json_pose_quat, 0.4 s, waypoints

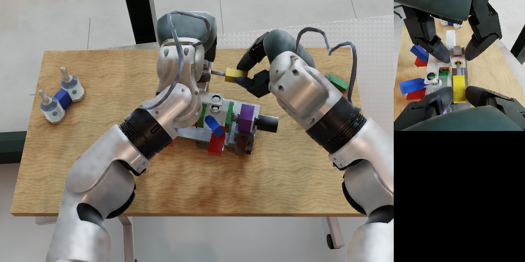R 402 -46 221, 10 74 -66, 97 -22 -9, 14, tips -25 68 122, -23 89 119, -53 37 50. L 413 8 229, -2 -28 -96, 97 -23 5, 20, tips 17 67 118, 20 95 116, 49 35 46. Camera 1 3 803, 46 3 -89, 1 -100 -3
{"right": {"position": [0.402, -0.046, 0.221], "rotation": [0.288, -0.723, -0.555, -0.294], "gripper": 0.014, "thumb": [-0.025, 0.068, 0.122], "index": [-0.023, 0.089, 0.119], "middle": [-0.053, 0.037, 0.050]}, "left": {"position": [0.413, 0.008, 0.229], "rotation": [0.108, 0.777, 0.612, -0.095], "gripper": 0.020, "thumb": [0.017, 0.067, 0.118], "index": [0.020, 0.095, 0.116], "middle": [0.049, 0.035, 0.046]}}

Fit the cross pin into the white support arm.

{"right": {"position": [0.404, -0.038, 0.222], "rotation": [0.287, -0.722, -0.556, -0.294], "gripper": 0.000}, "left": {"gripper": 0.000, "thumb": [0.017, 0.066, 0.118], "index": [0.020, 0.096, 0.116]}}
